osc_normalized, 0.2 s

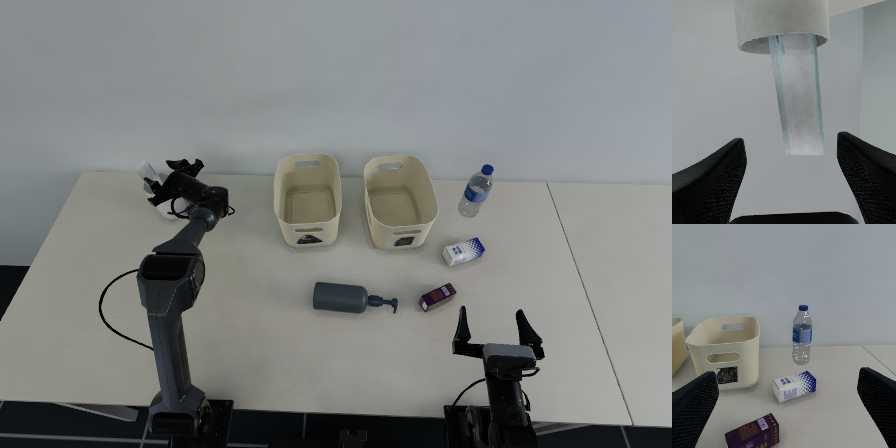R 189 -307 225, 100 -6 -3, -6 -100 2, 105. L 562 474 214, 54 83 -16, -84 55 1, 66. Camera -81 -6 952, 56 2 -83, 2 -100 -1

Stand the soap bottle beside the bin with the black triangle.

[0.000, 0.000, 0.000, 0.000, 0.000, 0.000, -0.99, -0.059, -0.155, 0.012, -0.090, -0.023, 0.014, -0.45]
